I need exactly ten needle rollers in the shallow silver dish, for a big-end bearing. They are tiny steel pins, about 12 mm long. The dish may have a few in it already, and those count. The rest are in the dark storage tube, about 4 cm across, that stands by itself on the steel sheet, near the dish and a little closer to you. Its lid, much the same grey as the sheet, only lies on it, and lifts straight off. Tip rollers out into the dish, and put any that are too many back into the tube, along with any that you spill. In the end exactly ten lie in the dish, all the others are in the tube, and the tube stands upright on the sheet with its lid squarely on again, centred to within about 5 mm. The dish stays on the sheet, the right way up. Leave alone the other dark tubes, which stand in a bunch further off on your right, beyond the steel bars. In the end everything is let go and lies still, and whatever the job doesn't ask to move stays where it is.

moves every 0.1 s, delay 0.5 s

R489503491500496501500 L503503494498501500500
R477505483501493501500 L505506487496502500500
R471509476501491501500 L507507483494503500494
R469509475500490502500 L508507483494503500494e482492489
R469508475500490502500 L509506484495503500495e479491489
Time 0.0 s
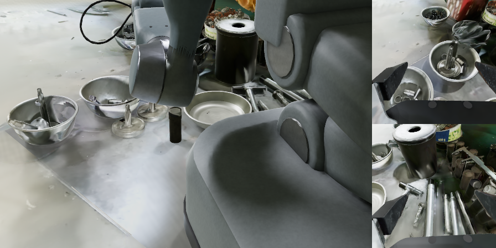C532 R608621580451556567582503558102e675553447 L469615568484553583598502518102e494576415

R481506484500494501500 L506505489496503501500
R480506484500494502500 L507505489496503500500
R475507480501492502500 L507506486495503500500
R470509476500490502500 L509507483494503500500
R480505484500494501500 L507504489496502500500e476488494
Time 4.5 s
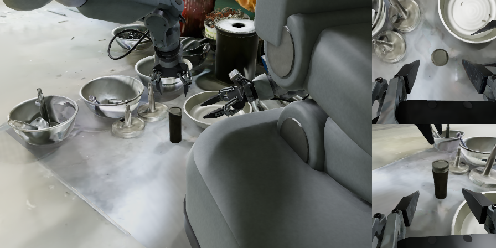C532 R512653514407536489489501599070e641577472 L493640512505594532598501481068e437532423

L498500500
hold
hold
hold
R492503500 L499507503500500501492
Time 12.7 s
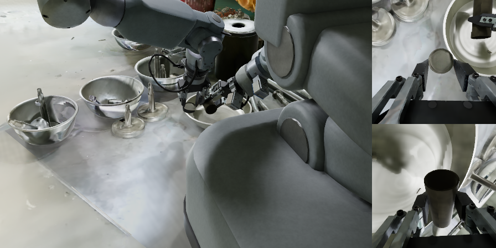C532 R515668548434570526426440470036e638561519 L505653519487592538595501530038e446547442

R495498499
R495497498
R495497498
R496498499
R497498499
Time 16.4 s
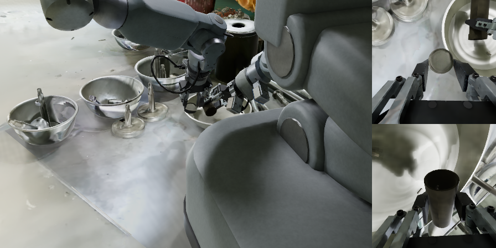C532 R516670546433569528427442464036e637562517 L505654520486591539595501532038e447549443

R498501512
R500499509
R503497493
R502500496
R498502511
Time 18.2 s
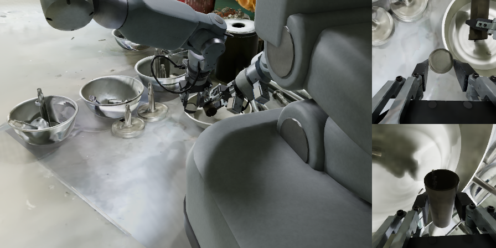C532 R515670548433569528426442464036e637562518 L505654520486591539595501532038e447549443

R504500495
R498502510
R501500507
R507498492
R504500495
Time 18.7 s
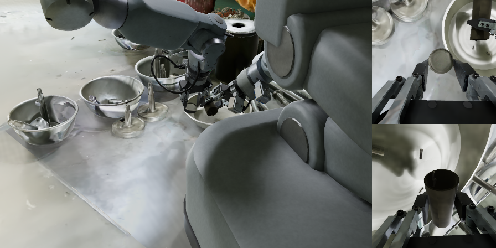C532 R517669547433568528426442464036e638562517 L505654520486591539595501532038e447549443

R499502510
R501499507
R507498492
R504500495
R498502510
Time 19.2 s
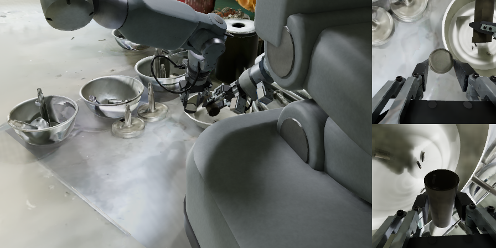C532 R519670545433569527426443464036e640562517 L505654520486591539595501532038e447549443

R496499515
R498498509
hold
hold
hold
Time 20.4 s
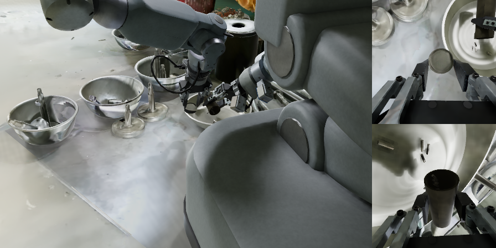C532 R518670550433569528426442464036e640561518 L505654520486591539595501532038e447549443

R503501493
R497501510
R500499507
R503497492
R501500496
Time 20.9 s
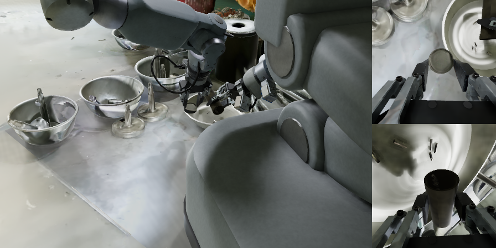C532 R522670548433569528426442464036e642561518 L505654520486591539595501532038e447549443

R498502510
R500500507
R504498492
R501500495
R498502510
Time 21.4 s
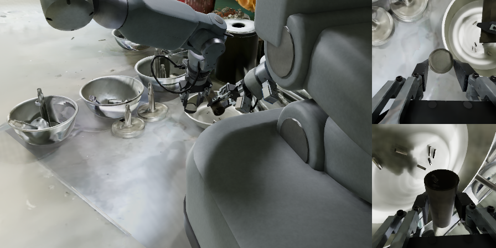C532 R522671547433569527426442464036e643561517 L505654520486591539595501532038e447549443

R497499516
R498497510
hold
hold
hold
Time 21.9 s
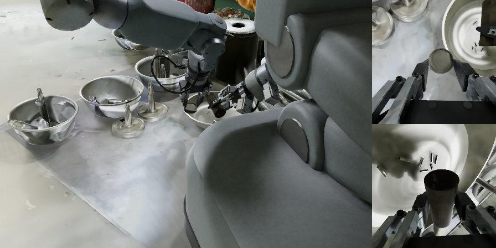C532 R522671548433569527426443464036e642561517 L505654520486591539595501532038e447549443

hold
R503500491
R506500483
R502501494
R498502510
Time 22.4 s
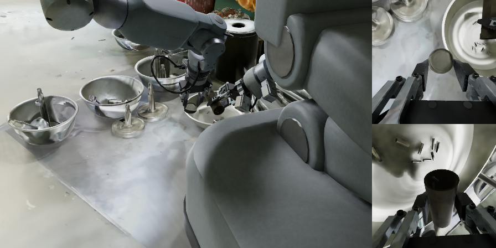C532 R522670551433569528426443464036e642561518 L505654520486591539595501532038e447549443

R499500506
R503498492
R501500495
R498502510
R498500515
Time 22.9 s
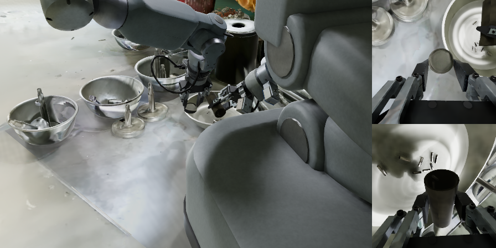C532 R522671548433569527426443464036e643561517 L505654520486591539595501532038e447549443

R498498509
hold
hold
hold
hold
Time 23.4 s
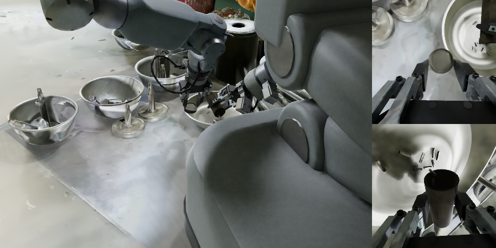C532 R522670551433569528426443464036e642561518 L505654520486591539595501532038e447549443

hold
R497494497496502501490 L498499499
R495489494491504502490 L496498498499501500500
R491481492487507504490 L493496496499503500500
R491478491485508504490 L492494496500504500500
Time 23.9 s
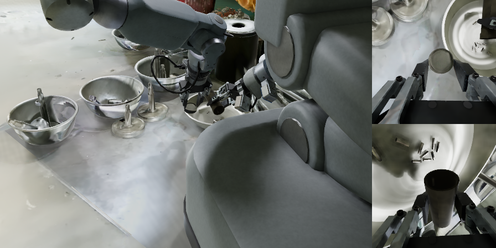C532 R522670551433569528426443464036e642560518 L505654520486591539595501532038e447548442

R490476489483508504490 L491494496500504500500
R490477489483508505490 L492494495499504500500
R490480491484508505490 L491494496499504500500
R490484490483508504490 L492494495499504499500
R490486490483508504490 L492495495499503500500
R490487490484508505490 L491494495500503500500
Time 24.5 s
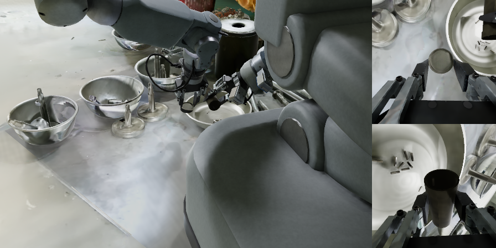C532 R517662545432571518427433489036e644560518 L502652518488592538596501528038e444545440

R490490488483508505490 L493494495500504500500
R489492487483508504490 L490495494499504500500
R489493489483508504490 L492494495499504499500
R490494489483508504490 L491494495499504500500
R491497490483509504490 L492494495499504500500
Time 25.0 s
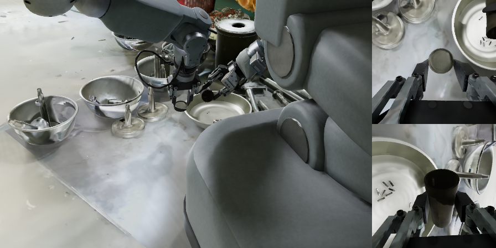C532 R512654540428569507433428521036e645561516 L498650516490592538598501522038e440539438

R490497489483509504490 L492494495500504500500
R490498488483508504490 L491494495500504500500
R490498488483508504490 L492495494499504500500
R490500489483508504490 L492494495499503500500
R490501488483508504490 L491494496499503500500
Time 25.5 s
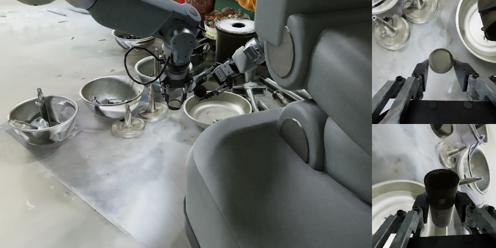C532 R506650534423563497444435552036e644564512 L493647513493593537599501515038e437533434

R490502488483508504490 L492494495499504499500
R490503487482508504490 L491495495499504500500
R490505487482508504490e489512480 L490495495499504500500
R490507487483508504490e488512479 L492494495500504500500
R489510485482509504490 L490494495500503500500
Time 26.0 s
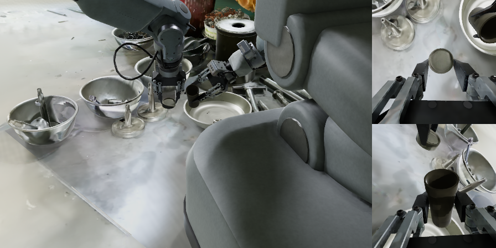C532 R501649528417555490459452577036e640568506 L489645511495593536600502509038e434527431

R488514484482509504490 L493495494499504499500
R487520482483508504490 L491494495499504500500
R486526481483508504490 L491494495499504500500
R492530487487506502490 L507503503498508500500
R498530493493503500490 L520510511498510500500
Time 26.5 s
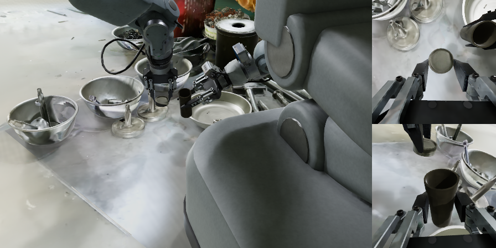C532 R494651521411544487474477594036e634574498 L484642509498593535600501502038e432522428

R501524499497501499490 L522510512499509500500
R501512501e493498508 L515510508499506500500
R500503502e500498509 L512511506498505500500
R502502499 L512510506499505500500
R502502500 L508508505499504500500
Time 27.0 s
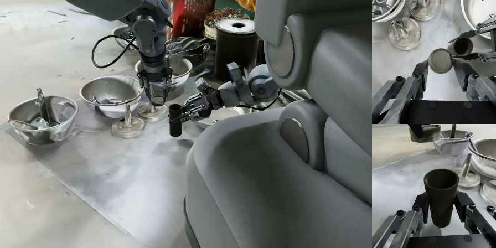C532 R488662513407535487486499599036e623578491 L486642510502594533600501491038e432520428

R502501501 L505505501
R502501501 L502505501e499497512
R502501500 L502507501e499497513
L501508501
Re502497508 L502507500
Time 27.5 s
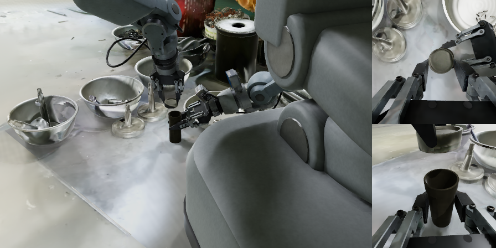C532 R488664513407535487486500599036e620578493 L492647513505595531598501481038e434526435

Re502497509 L502507500
L502507500
L501505498
L501502498e499497505
Le499496505
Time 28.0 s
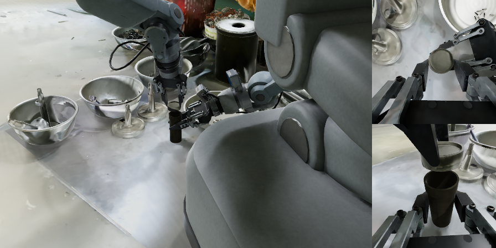C532 R488664514407535487487501599036e620577493 L493650514505595531598501481038e434527439

hold
hold
hold
hold
hold
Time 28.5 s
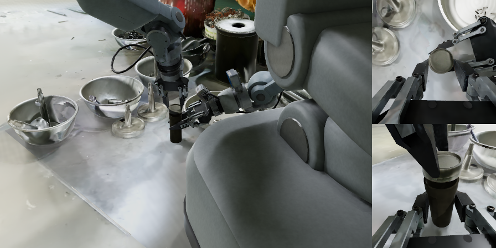C532 R488664514407535487486500599036e620577495 L494651514505595531598501481038e434528440

L500503499
L501506498
L500506498
L500506498
L500505499
L501504499e500497507
L501502499e499496507
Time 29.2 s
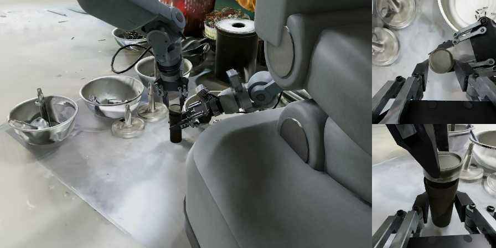C532 R488664514407535487486500599036e620577495 L494652514505595531598501481038e434527441

Re501498505
R500500500500500500523e501498505 L500501499500501500518
R500500499500500500523 L500501499500500500518
R500500501500501500518 L499501499500500500513
R499499501500501500505
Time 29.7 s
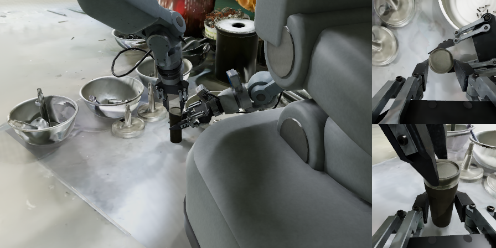C532 R488664514407535487486500599036e620577495 L494654514505595531598501481038e435528442

R499498501
R499498500
hold
R512495501 L500491500
R524490503 L500482500
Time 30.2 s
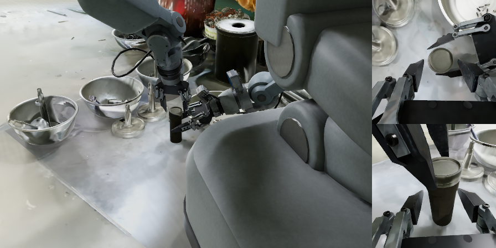C532 R489665514407536487486500599057e621576496 L494654514505595531598501480055e435527443

R532486504 L498476506502494500505
R531482503 L497474513503488500505
R519485501 L499482510502491500500
R519485500500500501512 L500488509503491500506
R521483500500499501512 L497492508503489500506
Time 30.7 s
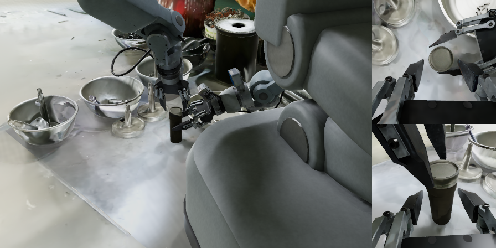C532 R493663514408536488487500599057e626576496 L494651513505595530598501480055e434526442

R523485502500500500509 L498493508502490500500
R515488502 L500495507501493500500
R505492499 L499493509502491500505
R501497500 L497492510503489500505
L498492510503489500500
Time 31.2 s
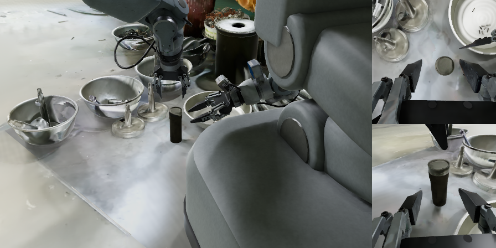C532 R506656516407536487486500599066e640572497 L491643518498594535600502500063e434525441

L500495505501494499500
L501496504501496499506
L499496505501494500505
L499495506501493500500
L500495506502493500500
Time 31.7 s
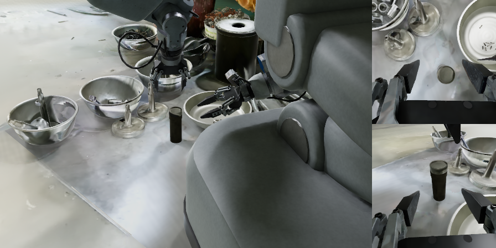C532 R510653516407536487487500599068e646570497 L489640522491592537598502518069e434527442

L499495506502493500500
L501497503501495500500
L501498502
hold
hold
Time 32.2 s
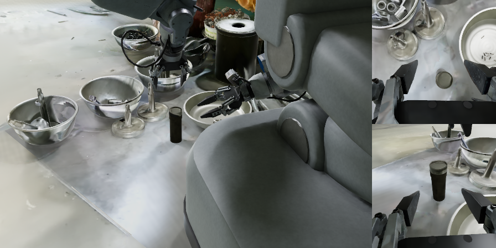C532 R510653516407536488487500599068e646570496 L488638524487591538596502528073e435529443

hold
hold
hold
hold
hold
